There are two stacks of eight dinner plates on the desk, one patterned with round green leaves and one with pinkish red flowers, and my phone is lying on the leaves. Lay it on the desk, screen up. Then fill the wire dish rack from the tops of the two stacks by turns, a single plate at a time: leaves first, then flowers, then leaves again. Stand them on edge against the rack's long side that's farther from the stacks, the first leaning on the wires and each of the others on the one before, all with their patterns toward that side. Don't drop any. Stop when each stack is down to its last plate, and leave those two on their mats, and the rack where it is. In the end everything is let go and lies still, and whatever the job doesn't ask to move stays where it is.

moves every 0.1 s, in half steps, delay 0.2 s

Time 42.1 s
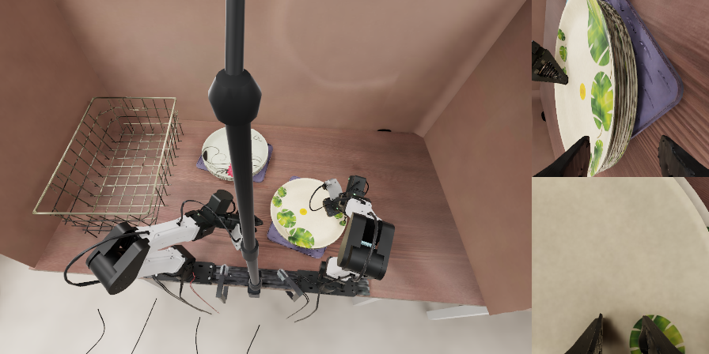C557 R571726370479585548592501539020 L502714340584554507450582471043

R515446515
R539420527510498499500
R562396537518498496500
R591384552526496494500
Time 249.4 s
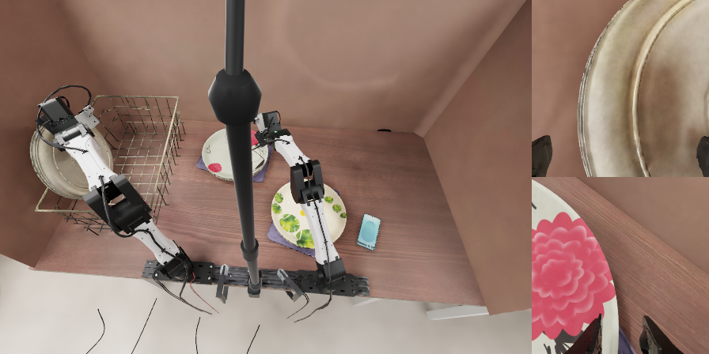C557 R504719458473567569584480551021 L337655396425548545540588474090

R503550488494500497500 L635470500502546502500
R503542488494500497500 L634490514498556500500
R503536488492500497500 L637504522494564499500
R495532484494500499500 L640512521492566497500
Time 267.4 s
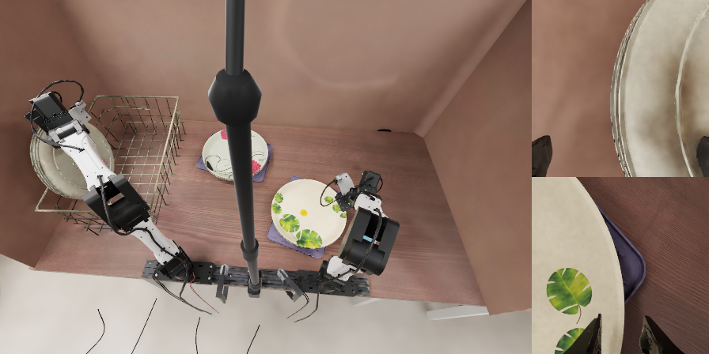C557 R586722376492584554590482540021 L332648396420543543536590478090

L511518513499508492500
L509516509499506494500
L505512508
L502510504
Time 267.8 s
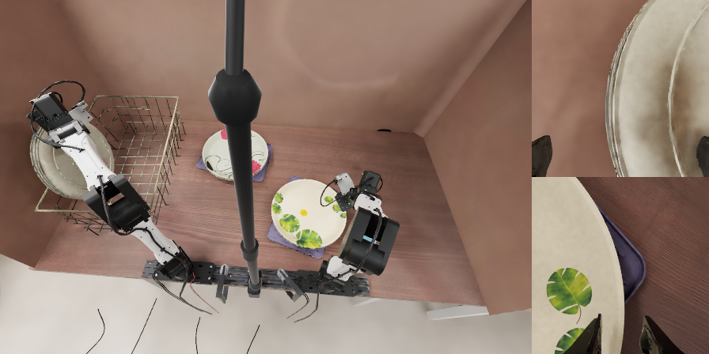C557 R586722376492584554590482540021 L333649397422544545537590477090

L500506502
L500506502
L498504502
hold
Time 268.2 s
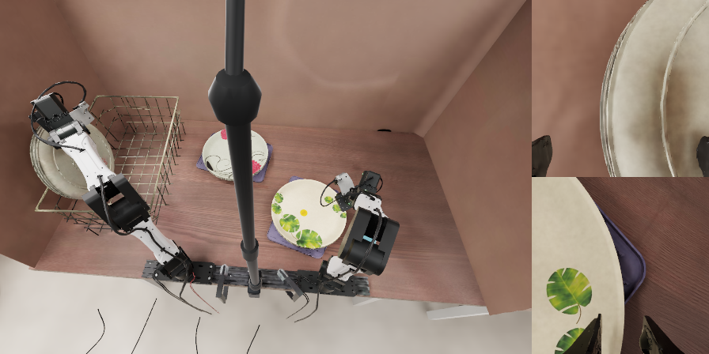C557 R586722376492584554590482540021 L334650398424545546538589476090

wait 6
R500514502 L515500491
R500528502 L530498481
R498536496 L567496462498506500500
R495540488492500503500 L600474451502512504500
R495532492 L632460452507528505500
R497528494 L643460459507542505500
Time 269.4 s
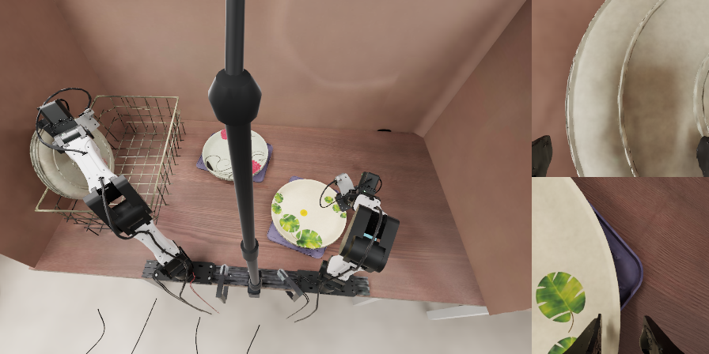C557 R586724377493583556590481540021 L339656394426550545542586472090

R495524492 L650478468502552502500
R495522490 L652496476498560500500
R487526485494502503500 L657508478496564498500
R478528482494502503500 L657508478496564498500
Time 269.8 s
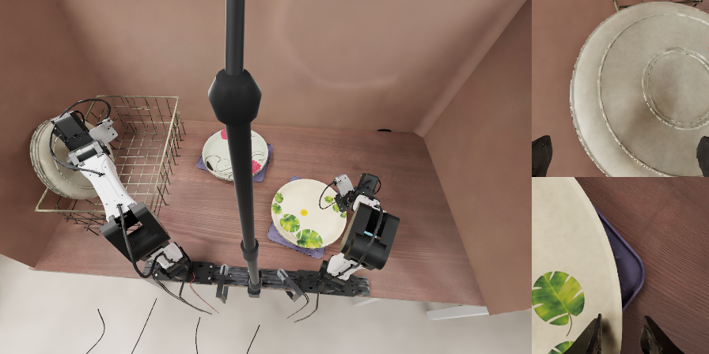C557 R586726377493582556590480540021 L360652385434549558537587468090

R470530475490502505500 L659504478498566500500
R465530471489502507500 L659504478500566500500
R463526469484502518500 L658506476500566500500
R465522471480502528500 L658508476500566498500
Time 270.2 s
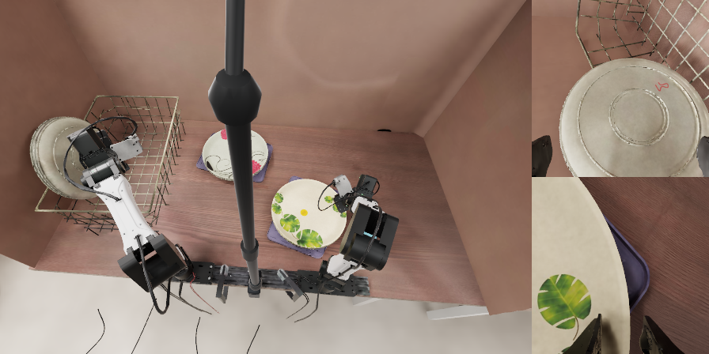C557 R585727377492581558590481539021 L384654378455553572529585456090

R461520471475500536500 L656510474500564498500
R456518476476498546500 L654512472500564498500
R452518480482498542500 L648518471500562498500
R448516481485498535500 L642522469500562498500
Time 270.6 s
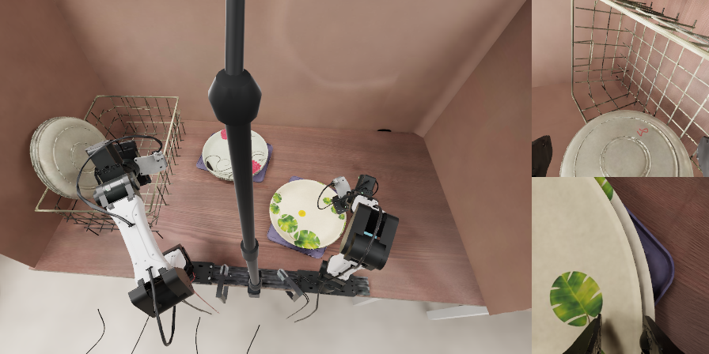C557 R582728374485585551592492539021 L409656372481555581517584448090

R444514477488498525500 L635532466498560498495
R444514477490498519500 L631536464498560498495
R440514475491496515500 L625542463498558498493
R437514470493496513500 L619546461498558496495
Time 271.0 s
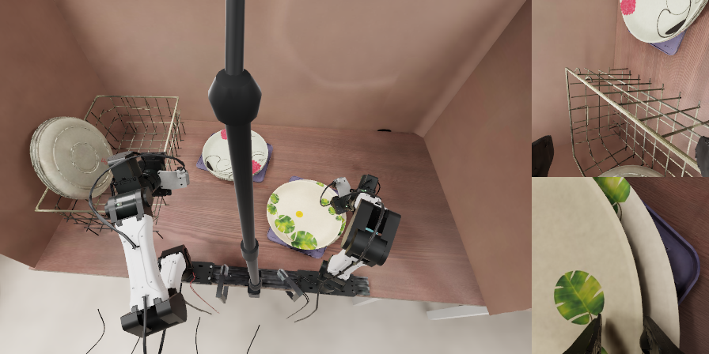C557 R579728373476584548592505538021 L431660367508556582502583444087

R449514472493496511500 L613554460498556496493
R462514477493498511500 L609560460498556496495
R481506486493498509521 L605558460500556496491
R491498489493498509521 L601560459499554494493
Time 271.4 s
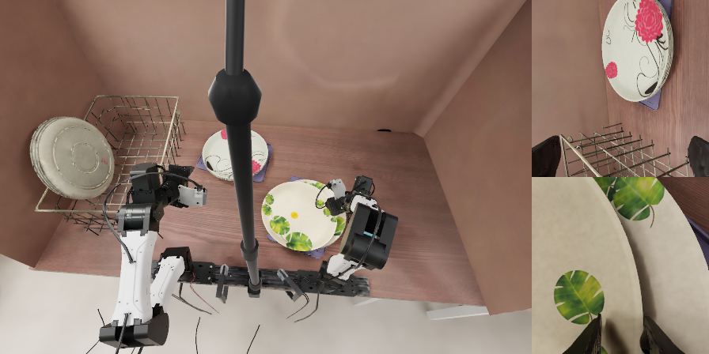C557 R574728371473584547592507538022 L450668360534557575486581444078

R494478497497496506512 L601562457497554494491
R495458507500496504500 L598564455497554492494
R520428520506496501500 L596564455495554492491
R541408526512496501500 L596566453495554492493
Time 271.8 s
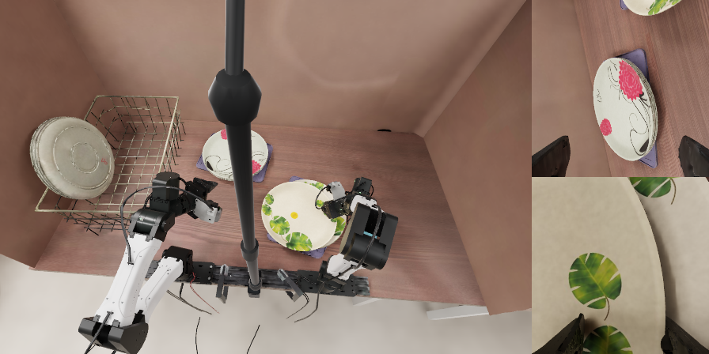C557 R572730367471586541592513537044 L467679354555557560471581449066

R573402534516496499490 L598566451493556493490
R591408532518492496490 L596574449491556495493
R607424531516490497481 L596576447490556495491
R613442526512488499486 L593576443491556495494
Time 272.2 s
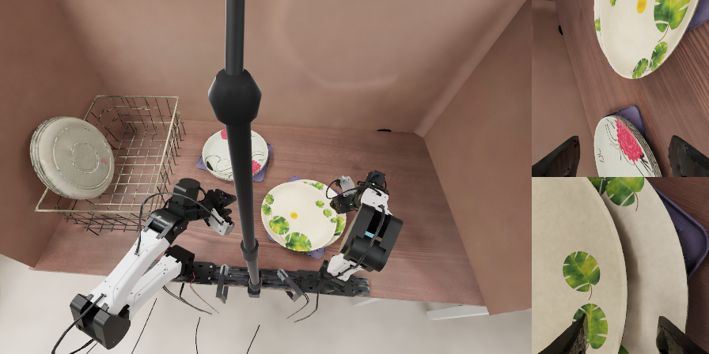C557 R581719368471587540593515534037 L483689348572555542461582458054

R574462521512488499494 L584584446492552497493
R534474521514486497500 L574590449494548497495
R502480518510488499500 L547586460494534499500
R495484516508492501500 L525580466494522501500
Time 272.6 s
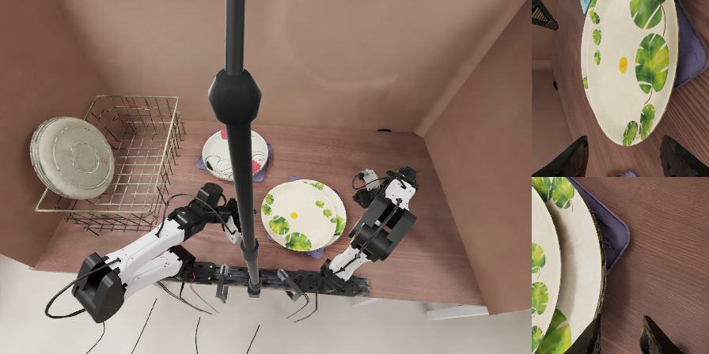C557 R597712370472586542593514535021 L498702343582554519454582467044

R495486516506494503500 L512558475498514500500
R495486514506494503500 L506548479498512500500
R495488512506496503500 L505530484500510500500
R497492508 L503516484500508500500
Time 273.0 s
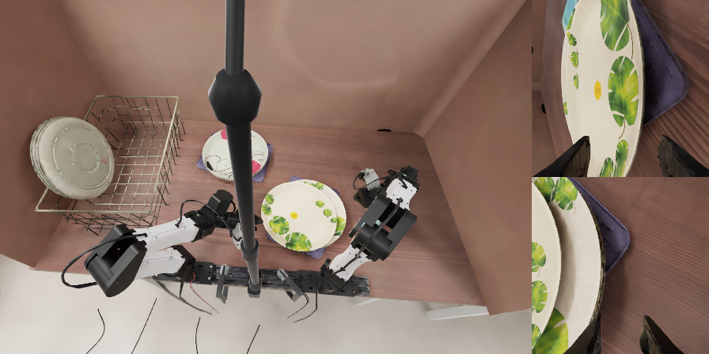C557 R598711370470585543592513538021 L503714341583554511451581469043

R498496504 L503506486502508498500
L503502486502508498500
L503504486502508500500
L503504486502508500500
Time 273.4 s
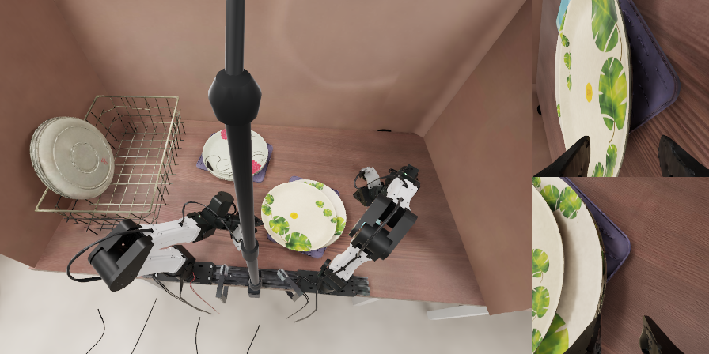C557 R597710372469584545591513539021 L503716340583555510450581469043

L503502488502508500500
L501500492
L502500496
hold
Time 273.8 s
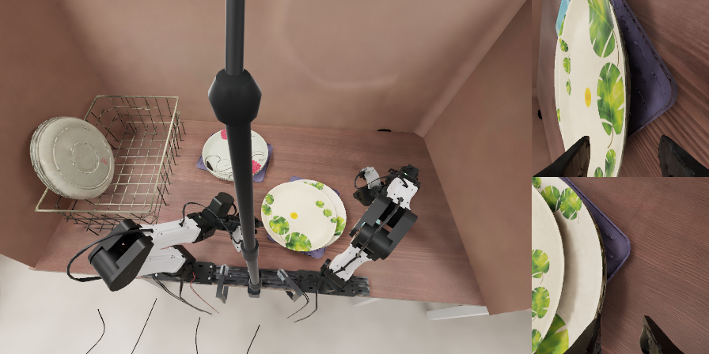C557 R597710372469584545591513539021 L503717339583555508450581471043

hold
hold
L514508503
L531516505
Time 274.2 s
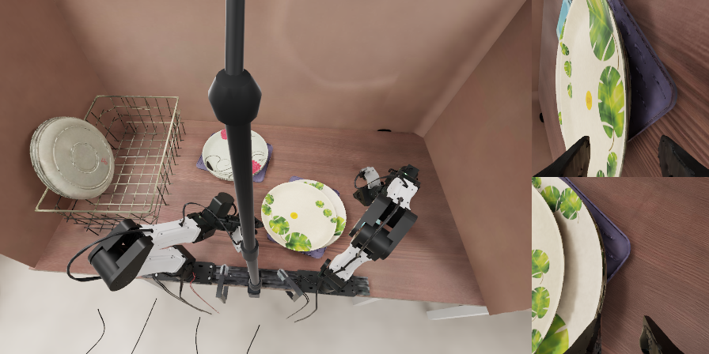C557 R597710372469584545591513539021 L503716339584554507449582472043

L539522507
L539522515496492502500
L542518522498488500500
L547514528498488500500
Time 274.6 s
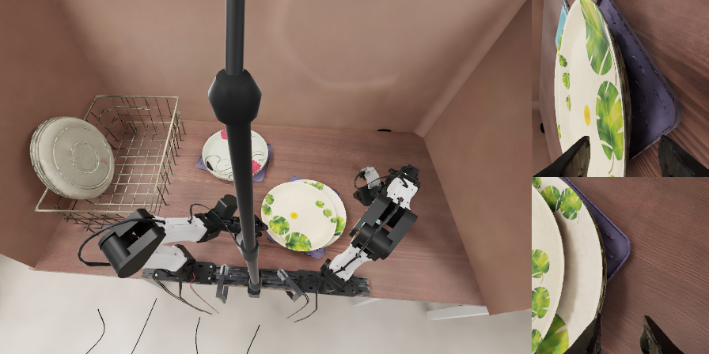C557 R597710372469584545591513539021 L508720337584554504449582475043

L549510532500488500500
L553506533502488500500
L539498531502488498500
L523494530502488498500
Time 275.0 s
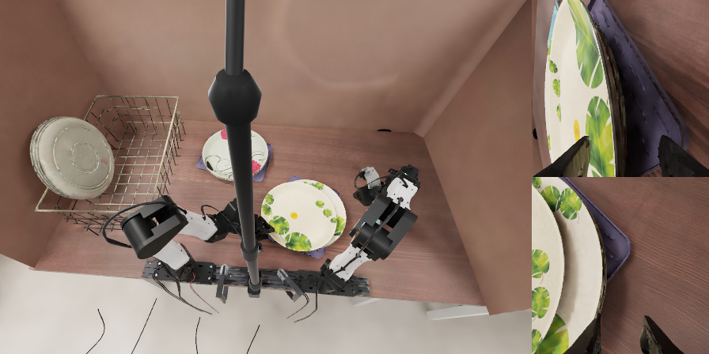C557 R597710372469584545591513539021 L514725337584554503448581474043

L512474527502488498460
L510458523502490498460
L510454525504490496482
L501482514500492502500
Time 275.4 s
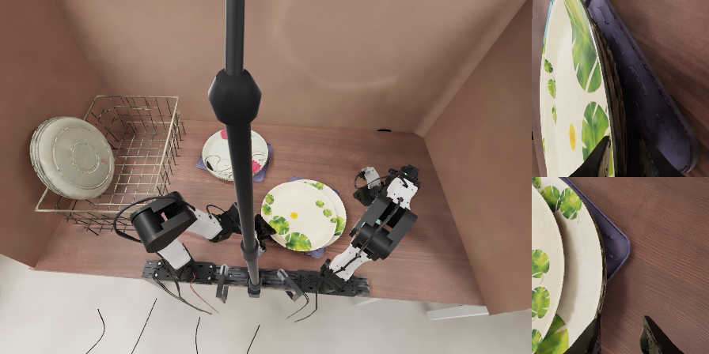C557 R597710372469584545591513539021 L517724338584554504449581473011

L501454516500492500500
L503418516502492500500
L506388518504492498497
L512372523507492493497
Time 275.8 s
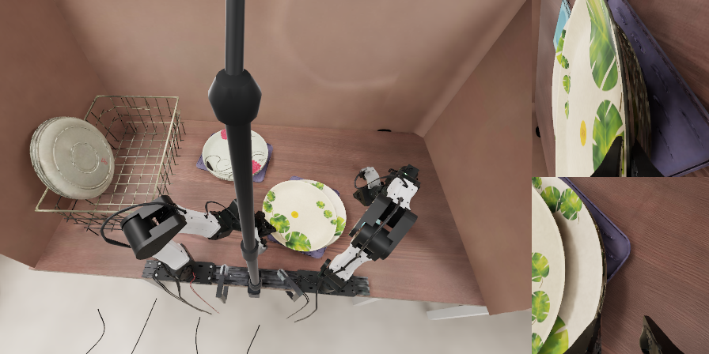C557 R597710372469584545591513539021 L517720338583556504447580472004

L521390528511492487497
L527408532516494480497
L527426530515494483497
L522436526513496485497
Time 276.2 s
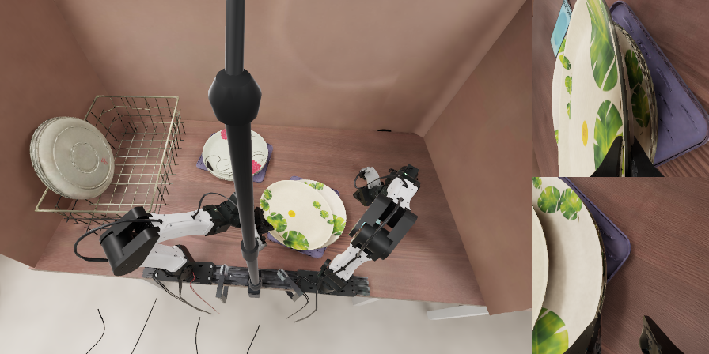C557 R597710372469584545591513539021 L515712337580560502443576468004

L522434526513496485497
L522434526513496485497
L518442522513496485497
L511464513509496491497
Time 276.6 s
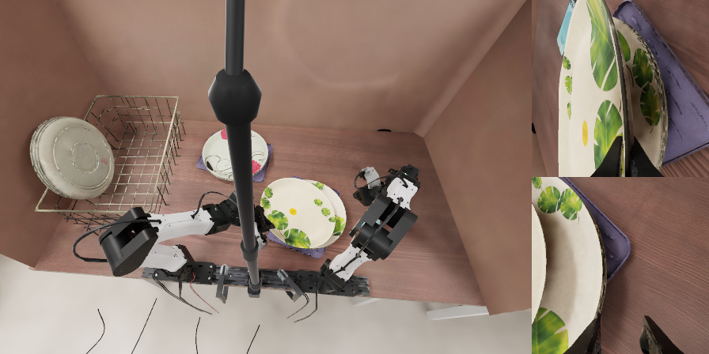C557 R597710372469584545591513539021 L516709338581559504445577469004

L505486508
L502498504
hold
hold
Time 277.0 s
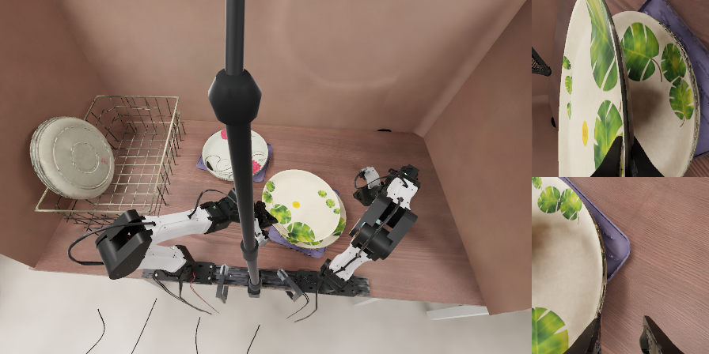C557 R597710372469584545591513539021 L518704340583555508449581471004

hold
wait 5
L483488510498494498497
L465476517498486498497
L435452532498474496497
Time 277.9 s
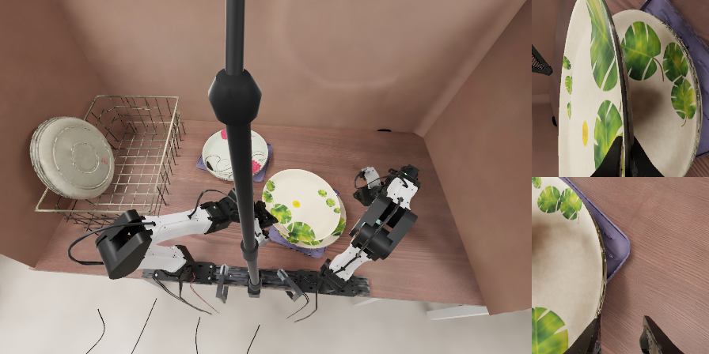C557 R597710372469584545591513539021 L518703341583554508450582471004

L412436548497464494497
L397426559497456492497
L395420562497454492497
L395418560497454492497
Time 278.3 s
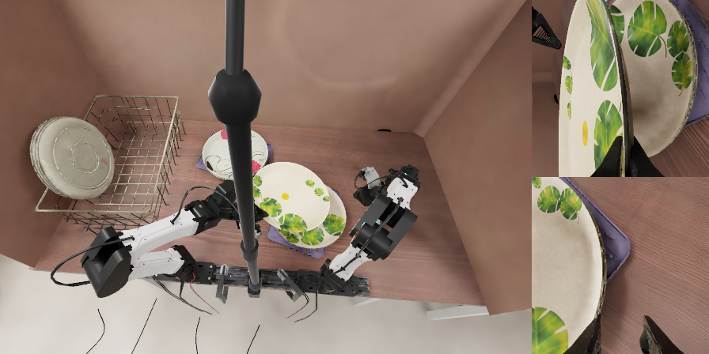C557 R597710372469584545591513539021 L507696345582554519455581463004

L395420558497454492497
L394422554497456492497
L396424550495458490497
L398424547495460490497
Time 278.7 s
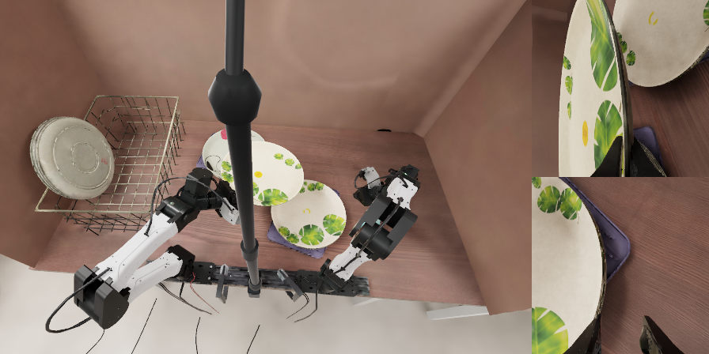C557 R597710372469584545591513539021 L488682356574552542470582452004

L400424547495462490497
L400424547497464490497
L402428549495464492497
L408442544493462493497
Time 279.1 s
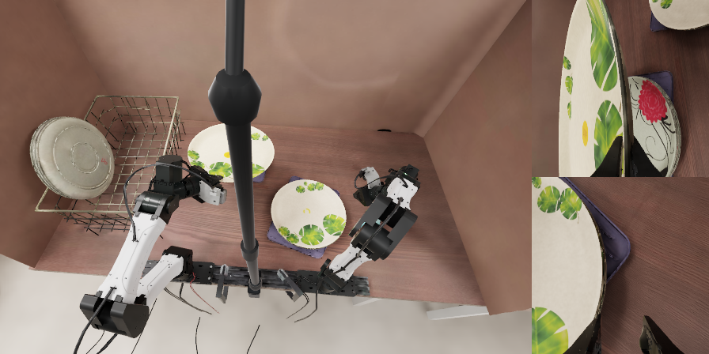C557 R597710372469584545591513539021 L469667365561550562489583445004

L413452542493462493497
R483500514502498498500 L421464537493458491497
R468498527 L423474535489454489497
R440496552506498497500 L425486533487450489497
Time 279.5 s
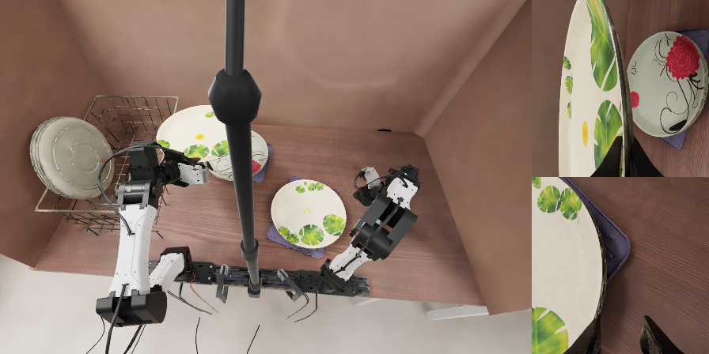C557 R597710372469584545591513539021 L453654373546547575505583445004

R418496566508498497500 L423494533487446489497
R400496573508500499500 L424502531487442489497
R394498568506504501500 L424506529487440491497
R394498568506506499500 L426506527489438491497
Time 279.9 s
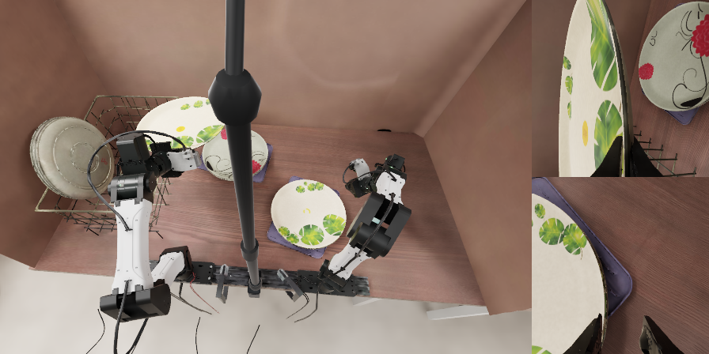C557 R589709383470582548589506545021 L443649377530547583521582446004

R395500566504506500500 L430508526489436493497
R398504567502508500500 L438512524491438491497
R404508575502508500500 L436514522491436493497
R409504584506508497500 L433518518489434491497
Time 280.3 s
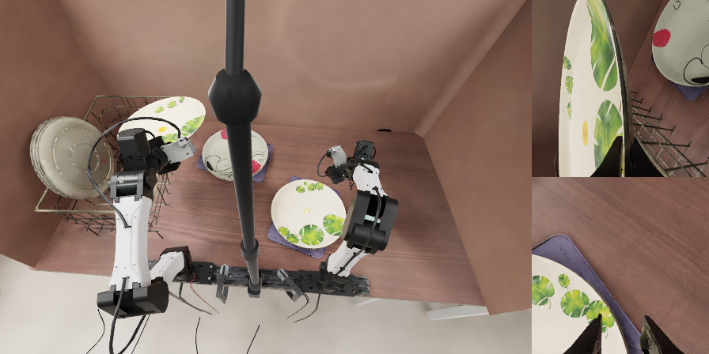C557 R570707397470579553587500549021 L435648381508549587539578452004

R412494590510506495500 L429518516489434491497
R410490592512506495500 L427520515489434489497
R410490594512506495500 L427522513487434489497
R410492592512506495500 L425524513485436485497
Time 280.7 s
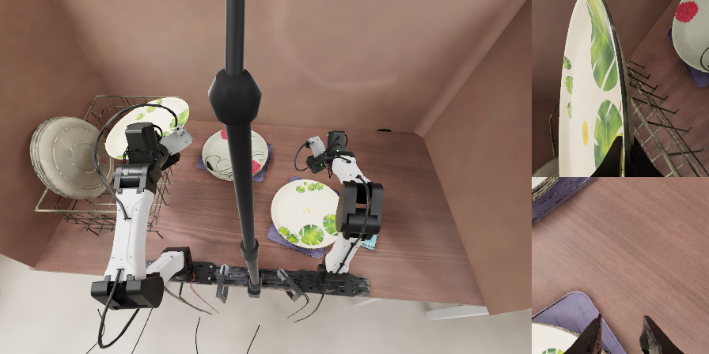C557 R552708411470577556586496551021 L428648384488552584555574462004

R410492592512504495500 L423524513484438481497
R408492595513504493500 L417524514486444475497
R408490595515504493500 L411526512485446471497
R410496592513504493500 L411528512483454465497
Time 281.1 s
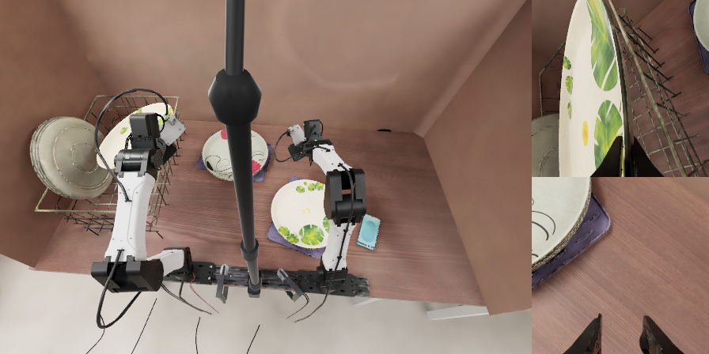C557 R535707427471575560584491553021 L421650387472560575571565474004

R412502588511504493500 L419532515482464459497
R423520579510504495500 L427534519484474453497
R430536573508504495500 L433538518485480449497
R447554557504506496500 L441538519485484449497
